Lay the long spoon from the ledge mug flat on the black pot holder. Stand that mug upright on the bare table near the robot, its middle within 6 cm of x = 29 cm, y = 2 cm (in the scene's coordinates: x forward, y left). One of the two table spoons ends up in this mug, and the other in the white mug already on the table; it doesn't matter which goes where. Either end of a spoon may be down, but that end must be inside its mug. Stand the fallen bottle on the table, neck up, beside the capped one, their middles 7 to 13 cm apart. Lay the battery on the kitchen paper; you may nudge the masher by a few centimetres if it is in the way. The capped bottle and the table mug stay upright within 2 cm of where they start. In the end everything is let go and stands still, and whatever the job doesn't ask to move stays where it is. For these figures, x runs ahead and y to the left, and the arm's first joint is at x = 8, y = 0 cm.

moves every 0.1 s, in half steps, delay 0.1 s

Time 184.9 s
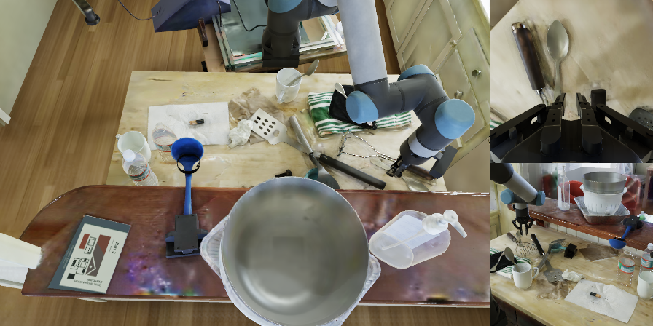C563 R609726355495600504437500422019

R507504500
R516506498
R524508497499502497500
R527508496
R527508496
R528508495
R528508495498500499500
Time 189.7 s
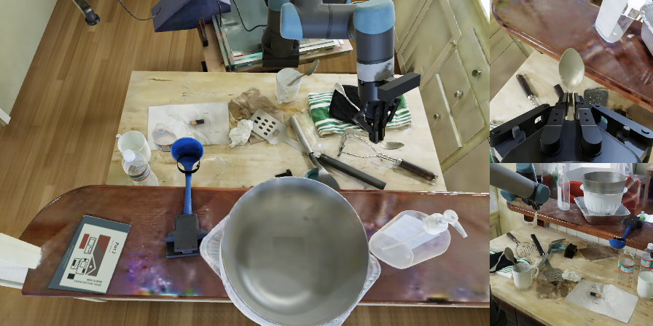C563 R579678355523585452412497453010

R396422522491528499490
R398422523492528497490
R397422524492528497490
R398424526492528497490
R396424526491528499490
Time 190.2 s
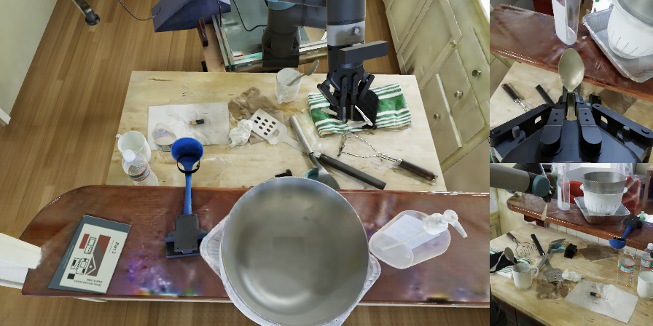C563 R556661360513581443404497473010

R397424527492528497490
R397422527492526497490
R399420528492526497490
R399420528491526499490
R398420530491528499490
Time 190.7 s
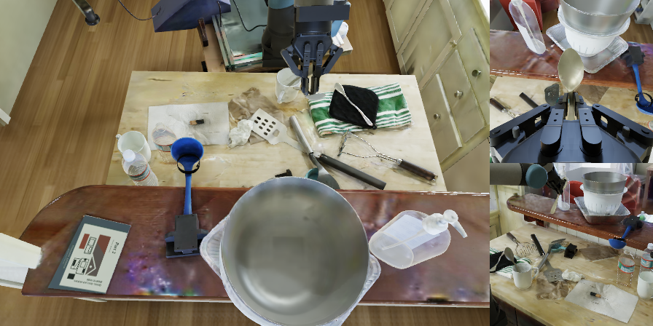C563 R532645366502578437400498494010

R407428527491524499490
R418434525492522497490
R441450520494516498490
R456458516496512499490
R477476509497506501490
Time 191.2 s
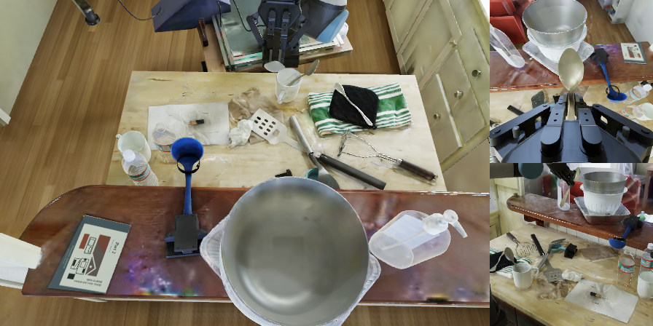C563 R514632371492575434401500512010

R491484503
R501492503
R501492503
R499494502
R500494500
R500496500
hold
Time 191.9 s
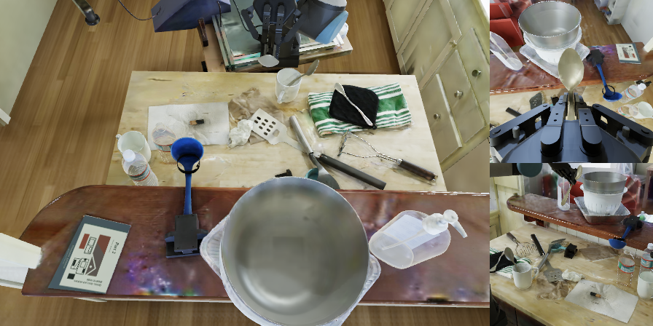C563 R512630372491574434401500514010

hold
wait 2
R488502492
R452510470496504499490
R399526442491508499490
R342544423486512500491
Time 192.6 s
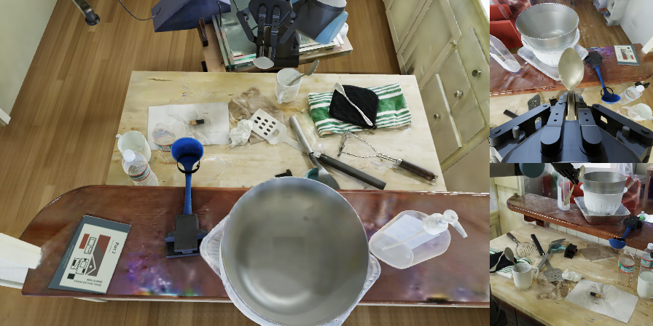C563 R507630369490573433401500515010

R295564417484514502491
R261582428482516502491
R241600448482516502491
R236614477481516504491
R246622505484516506491
